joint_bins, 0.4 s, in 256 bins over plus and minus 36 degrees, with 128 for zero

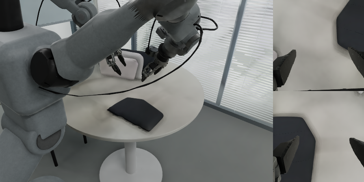R joints -85 -41 36 105 73 -3 -51, 424 -217 147, 11 50 -86, 99 -14 5, 80. L joints 101 74 -73 -117 -129 22 -1, 410 -74 145, 24 -41 -88, -90 -42 -5, 80. Camera -289 -696 635, 66 51 -55, 61 -79 0

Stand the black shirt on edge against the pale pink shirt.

147 137 104 130 119 127 122 204 139 143 112 138 113 137 118 203
